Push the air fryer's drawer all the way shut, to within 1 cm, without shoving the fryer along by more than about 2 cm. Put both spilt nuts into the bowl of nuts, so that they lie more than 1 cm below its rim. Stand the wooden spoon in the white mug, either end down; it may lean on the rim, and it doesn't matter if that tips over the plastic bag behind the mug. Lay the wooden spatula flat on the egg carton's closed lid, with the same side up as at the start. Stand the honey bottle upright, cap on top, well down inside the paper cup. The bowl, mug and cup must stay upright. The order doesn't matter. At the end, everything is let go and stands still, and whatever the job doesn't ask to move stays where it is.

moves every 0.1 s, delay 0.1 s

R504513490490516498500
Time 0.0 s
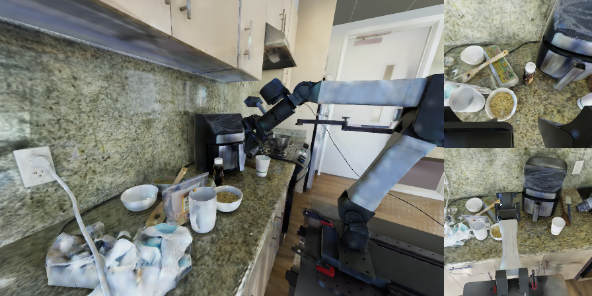C515 R528539392437566542556500583074

R507527480480532497500
R506540467472542494500
R506550460468546492500
R507552459467546490488
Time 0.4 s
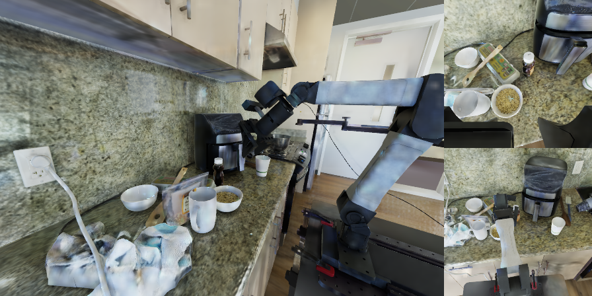C515 R527544385448573544573512567074

R508549460469546490488
R506544462470546491481
R503541463471545492490
R500541460471544492476
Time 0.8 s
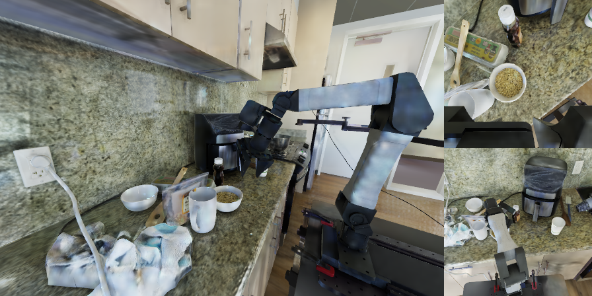C515 R526558374471589535594520528047

R498541457469543492494
R499543455469541492482
R501547455469540490500
R505551464476530491493
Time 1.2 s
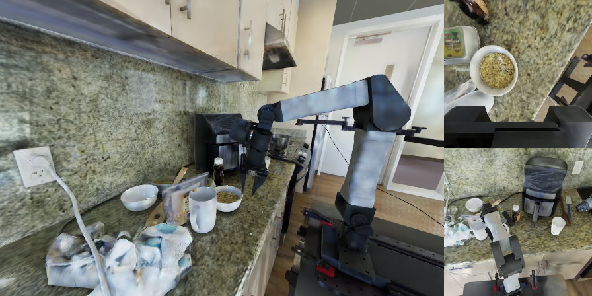C515 R523570364486597519597517485024

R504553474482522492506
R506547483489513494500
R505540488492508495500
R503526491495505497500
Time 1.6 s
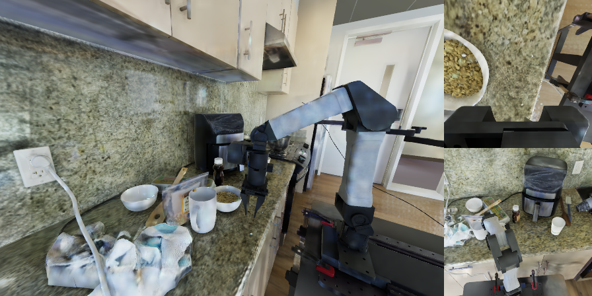C515 R526584357497600504593504463024

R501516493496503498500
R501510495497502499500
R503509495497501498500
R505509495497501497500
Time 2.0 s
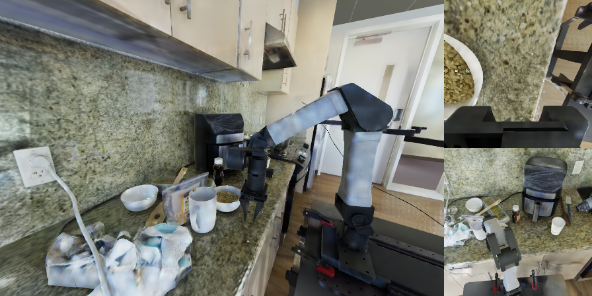C515 R525587356497600503592504461024

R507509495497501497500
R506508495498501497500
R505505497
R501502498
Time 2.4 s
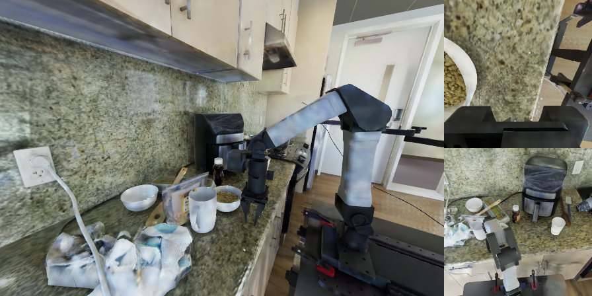C515 R526589355499600501592502460024

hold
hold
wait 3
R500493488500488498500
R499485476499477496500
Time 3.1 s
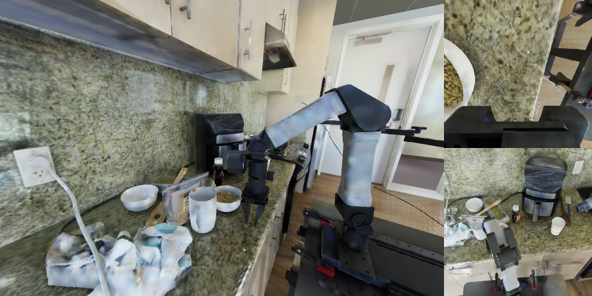C515 R526590354499600501592501460024

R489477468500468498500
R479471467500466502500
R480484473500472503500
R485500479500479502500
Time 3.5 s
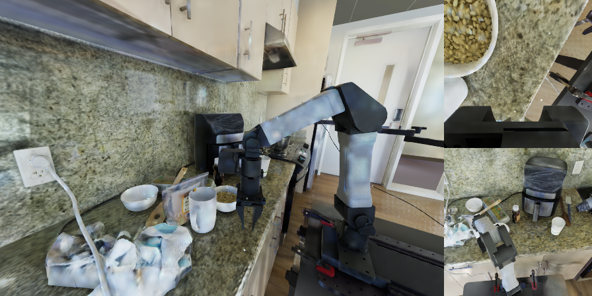C515 R521584344499600500599501487024

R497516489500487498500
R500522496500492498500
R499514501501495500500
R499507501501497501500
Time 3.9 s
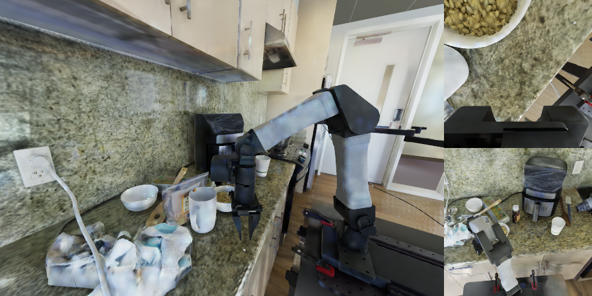C515 R520589339501600500600499500024

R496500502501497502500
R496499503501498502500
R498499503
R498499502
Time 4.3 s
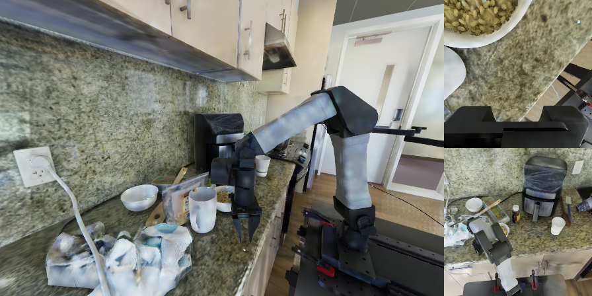C515 R520590339501600500600499501024

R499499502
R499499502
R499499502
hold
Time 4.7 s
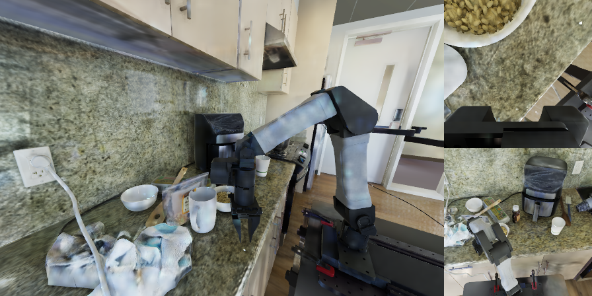C515 R519590339500600500600500503024

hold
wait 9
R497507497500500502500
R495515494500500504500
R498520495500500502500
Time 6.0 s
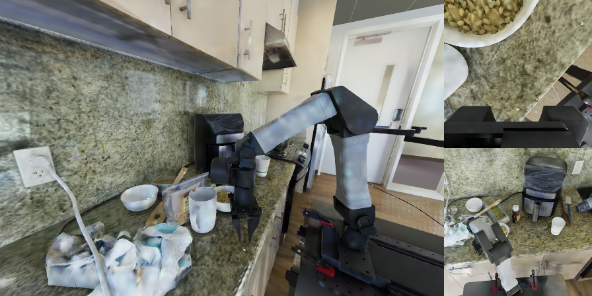C515 R519590339499600500600501503024

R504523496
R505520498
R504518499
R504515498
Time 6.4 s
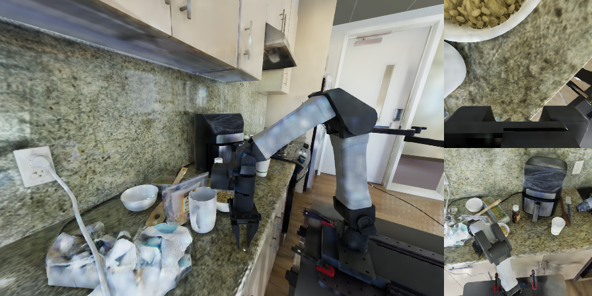C515 R518595338497600500600503504024

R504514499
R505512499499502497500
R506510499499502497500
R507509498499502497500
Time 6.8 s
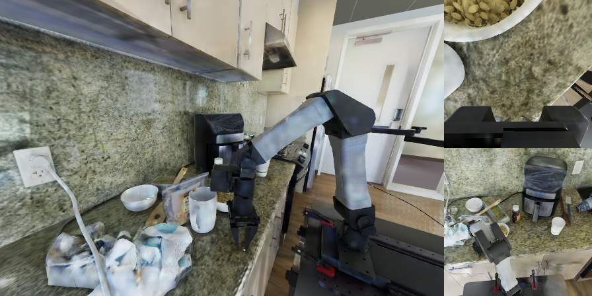C515 R517596338496600500600504504024

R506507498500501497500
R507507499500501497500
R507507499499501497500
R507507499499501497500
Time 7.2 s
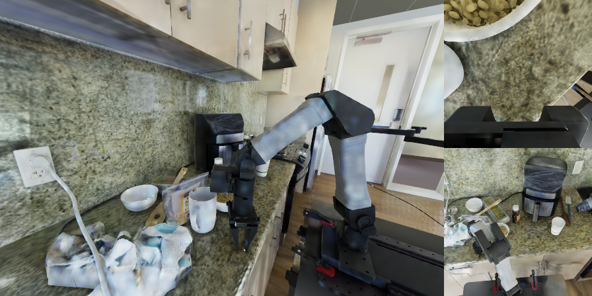C515 R518597338496600500600504504024

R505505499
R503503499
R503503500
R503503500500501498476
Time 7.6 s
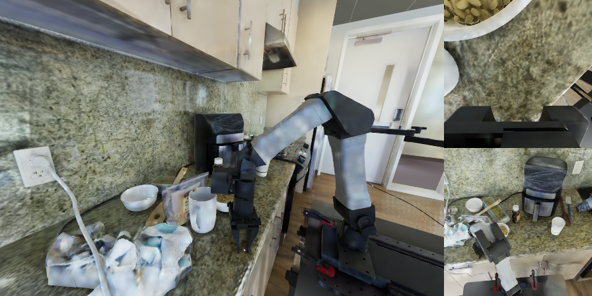C515 R518598338497600500600503504024

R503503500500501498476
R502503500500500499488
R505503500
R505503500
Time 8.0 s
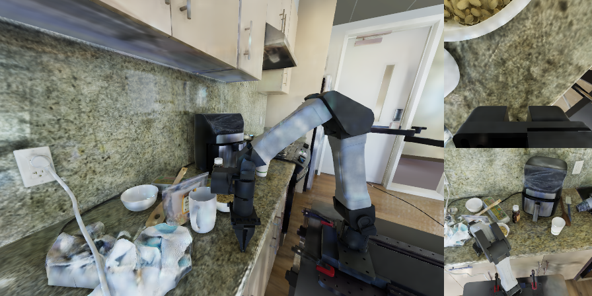C515 R518598338497600500600503503003

R505503500
R511488499500500495496
R518473499500500492496
R513456513500503493497
R501440527500507497496
R485440548500512504496
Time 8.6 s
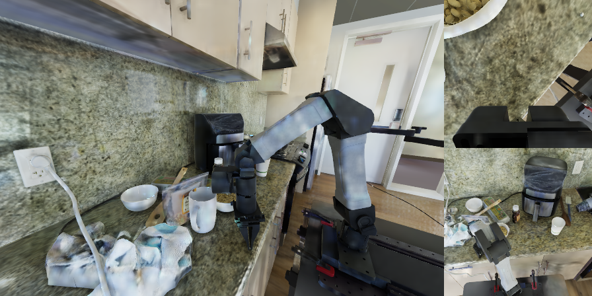C515 R522594339506600499600494501003

R480447565501516506496
R482459572501517506497
R482468573501516505497
R483482568501515503496
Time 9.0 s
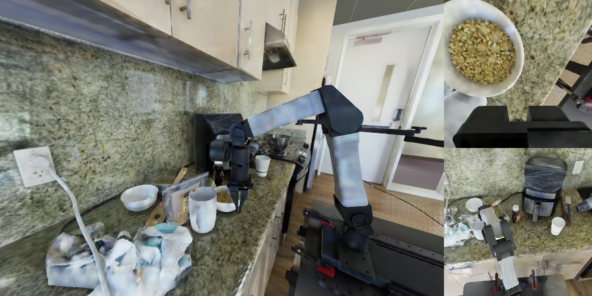C515 R515580360501600499598499480003

R485490564501514502497
R488500552501510502497
R488507543501508503497
R492513526501504503496
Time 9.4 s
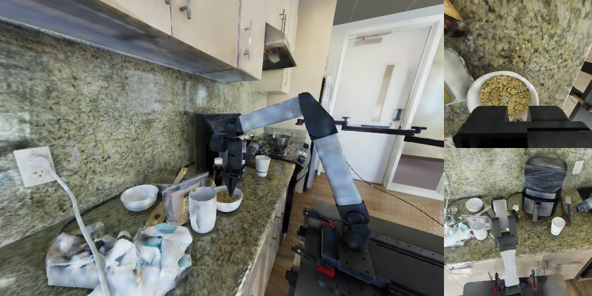C515 R511581381501600499593499463003

R493516516501501503496
R492507509502499504497
R493501506502499504496
R494496506503499504496
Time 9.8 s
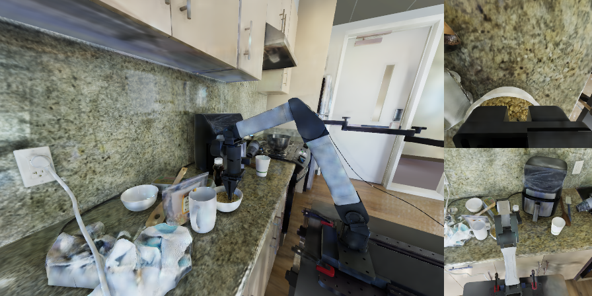C515 R511587385502600498591497459003

R495494506502499504497
R496494505502499503496
R496493505502499503497
R496493505502499503497
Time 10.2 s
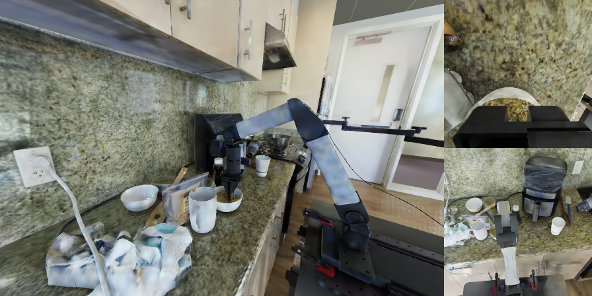C515 R510587385502600498591498459003

R496493504502499503497
R497493504502499503497
R497493503
R497494502
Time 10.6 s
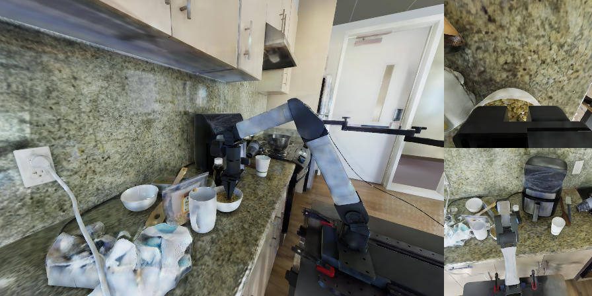C515 R510587385501600499592499460003

R498493501
R498494501
R498494501
R498495500
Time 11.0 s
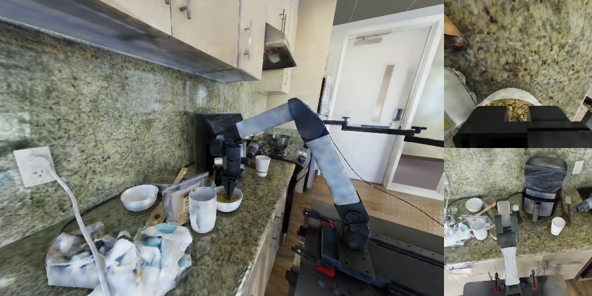C515 R510587386500600499592500461003

R499497500
hold
hold
hold
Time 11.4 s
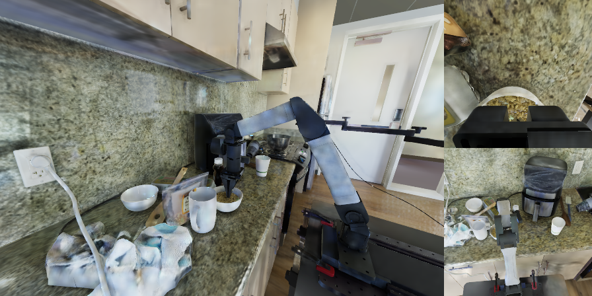C515 R509585386499600500592501461003

hold
R500501500499500499521
R500501500499500499521
R500501500499500499519
R502503499
R503504498
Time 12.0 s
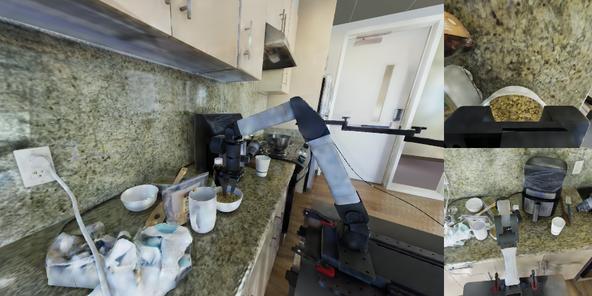C515 R509585386497600501592503461024

R504504498
R503504499
R505487498
R507470498500501499500
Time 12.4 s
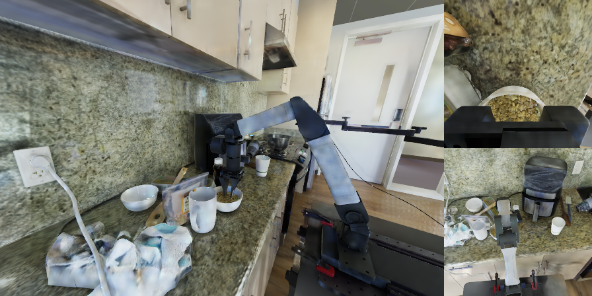C515 R509584386498600500592502461024

R531470496500505501500
R556477494501510502500
R576489491501513502500
R575497492502513503500
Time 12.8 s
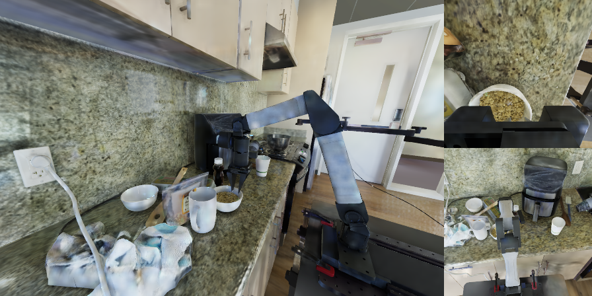C515 R521578384499600500590501456024

R550515497503510504500
R530530500504507504500
R514537500502503503500
R507537499501501501500
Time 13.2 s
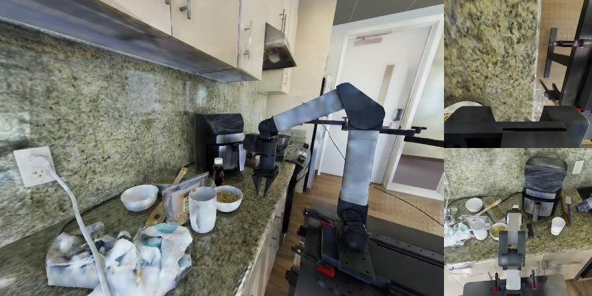C515 R541582381501600499584499446024

R500521502502501502500
R496511504503500503500
R496507504502500502500
R498507502
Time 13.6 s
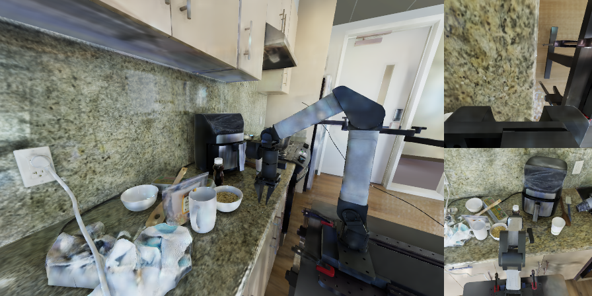C515 R542588381500600500584500445024

R500506500
R501506499
R501506499
R501505499
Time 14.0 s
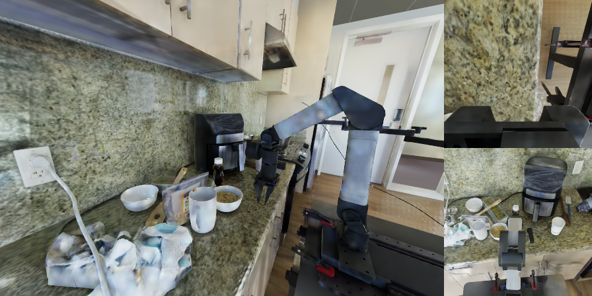C515 R542588381499600500584501445024

R500503500
hold
hold
hold
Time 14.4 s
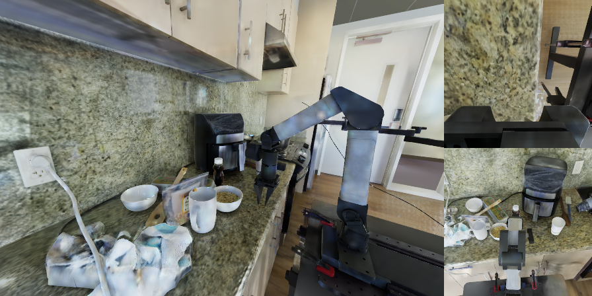C515 R542589381499600500584501445024

hold
R501508499500500501500
R501517499501500501500
R503521498
R502519499500500500500
R498513502
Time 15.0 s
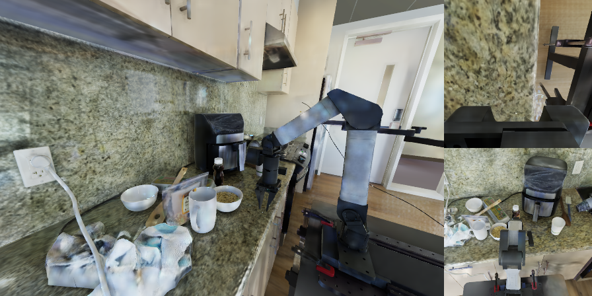C515 R544595379500600499584499445024

R496508503
R496505503
R497504503
R498503502
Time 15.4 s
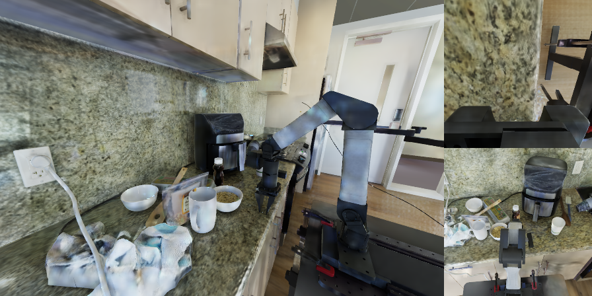C515 R543598380500600499584500445024

R498502502
R498502502
R498502502
R498502502
R498502502
R498502502
R498502502
R498502502501500500475
R498502502501500500475
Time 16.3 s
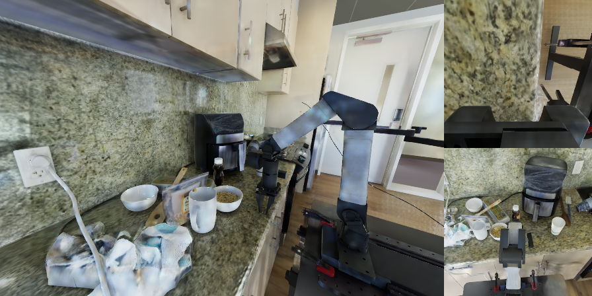C515 R543598380499600500584501445018

R500502500500500500488
R503502497
R503502497
R503502497
R509487492497500496499
R515471487494500493499
R501452490495498494499
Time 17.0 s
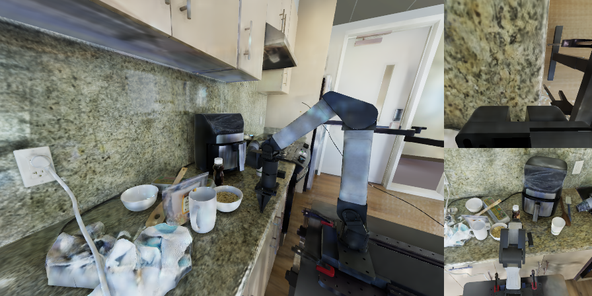C515 R543597380499600500584500445001

R483435497498496497499
R454437506501493502499
R439450506501491502499
R436476505499492499499
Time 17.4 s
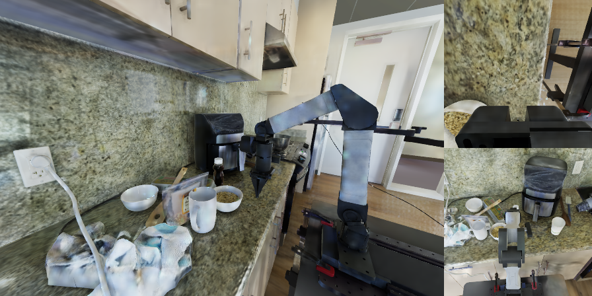C515 R533580382499600501587501450001

R437493505499493498499
R451506504499495498499
R461512503500496499499
R479518500
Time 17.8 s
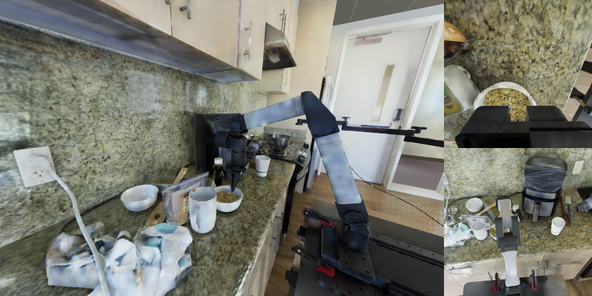C515 R512579385498600501591502459001

R489521499
R494513499
R496507500
R496502500
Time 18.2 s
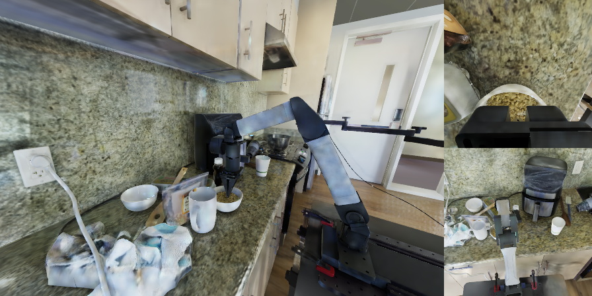C515 R509585385499600500592501461001

R497501499
R498501499
R498501499
R498501498
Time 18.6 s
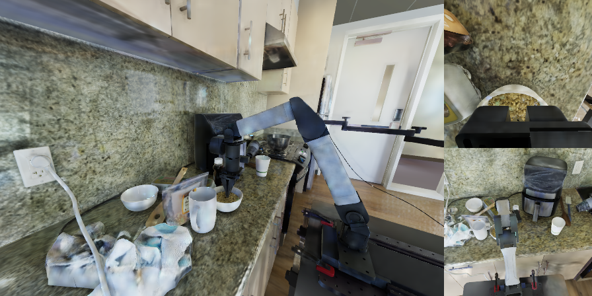C515 R508585386499600501592502460001

R499501498
hold
hold
hold
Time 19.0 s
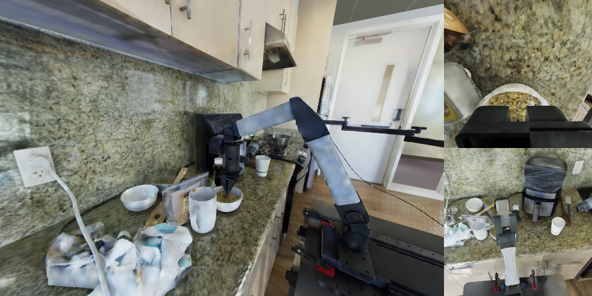C515 R508585385498600501592502460001

hold
R500500500499500499523
R500500500499500499523
R500499500499499500520
R500497501
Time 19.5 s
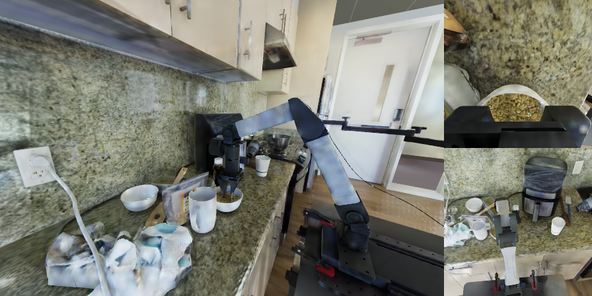C515 R508586385500600500592500460025

R499495501
R499495501
R496479501501499501500
R494463502502499502500
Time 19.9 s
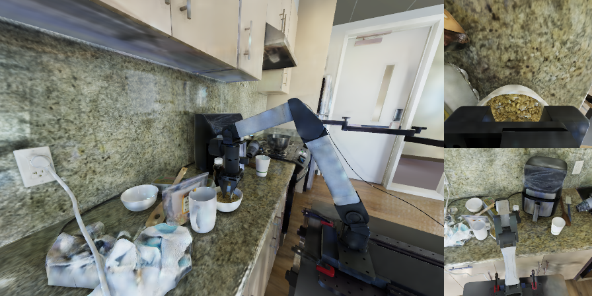C515 R508586385500600500592500460024

R465460513509495510506
R441467522515491517506
R425479525519487520513
R421490526520485519508
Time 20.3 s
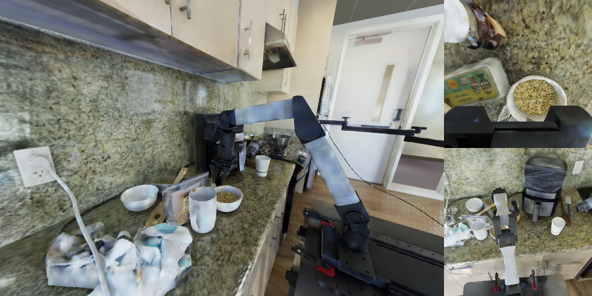C515 R495572390485599509592517465033

R419495530521486518514
R416494534523488519507
R421494523525490518512
R427495508526492516505
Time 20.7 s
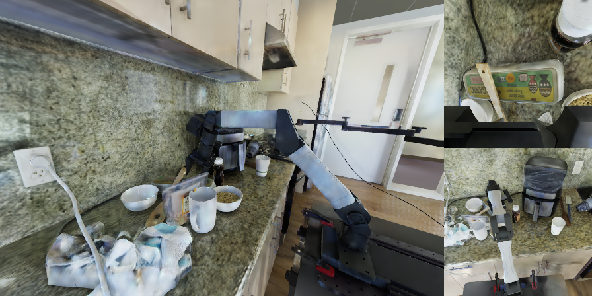C515 R470569397464590525590540483050

R452503483521494510500
R469509466516496506500
R486521472509498501500
R494519487506501500500
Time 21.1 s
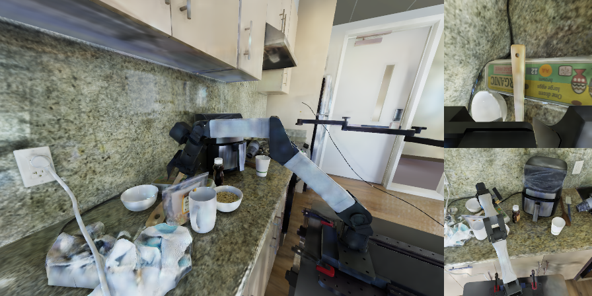C515 R456576389457583536589546499055

R492498503505502505500
R494491514504504506500
R497490513503504505500
R498490510502503504500
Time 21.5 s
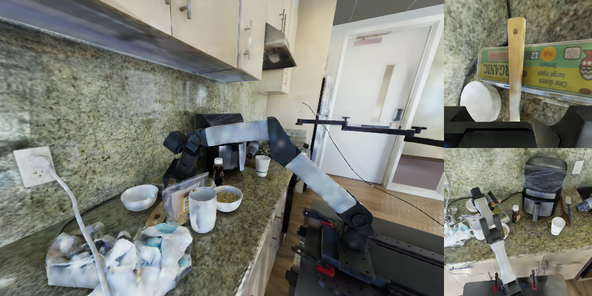C515 R454580385457582538589545502055

R498490507502503504500
R499491506502502503500
R499491506501502503500
R499489504501502503500
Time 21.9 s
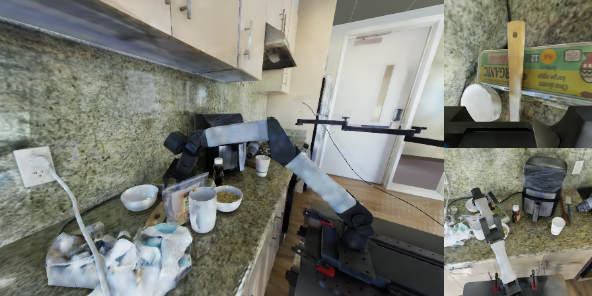C515 R454581386457581539589546501055

R499488503501501503500
R499490501
R499495499
hold
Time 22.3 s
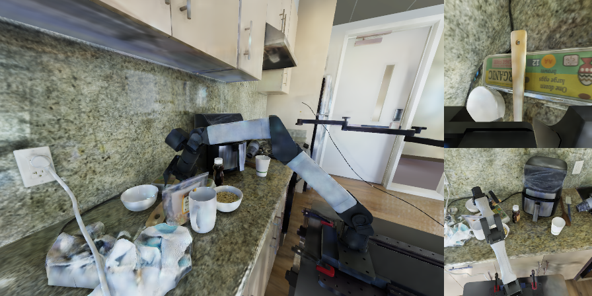C515 R454577388455580541587549501055

R501505498
R501505498
R501505498
R501505498
R501505499
R501505499
R501505499
R501505499
R501505499
R501504499
R501504499
R501504499
R501504499
R501507500
R501510501499500498500
R500514502
R499518503498500498500
R495524506
R492528509
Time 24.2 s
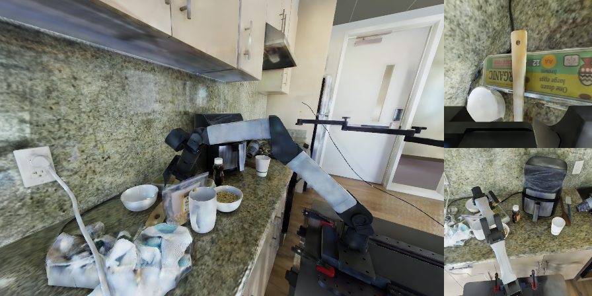C515 R454579388456580541588548501055

R488525511
R485518513
R486505510500499504500
R489497507500499504500
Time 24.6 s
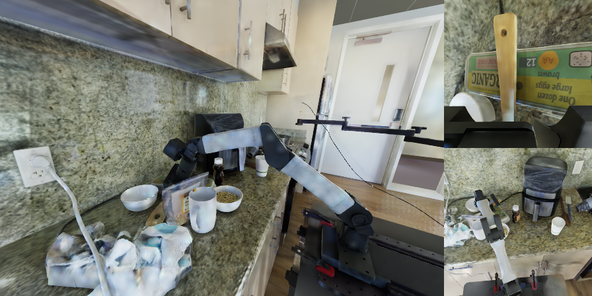C515 R453589390459582540589545499055

R492494504500499504500
R492494503500499504500
R493496503500499503500
R493496503500499503500
